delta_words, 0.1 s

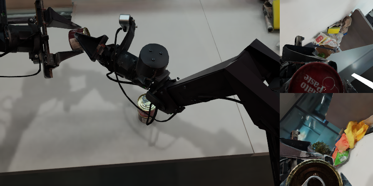R -134 406 429, -86 -21 47, 10 83 55, 53. L -147 403 428, 82 41 40, -12 -56 82, 55. Camera 609, 0 83 56, 100 0 0

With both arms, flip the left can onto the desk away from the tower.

R up 8 near 1 tipaway 1 tipleft 1 close 12 L down 1 away 1 tipaway 0 close 14
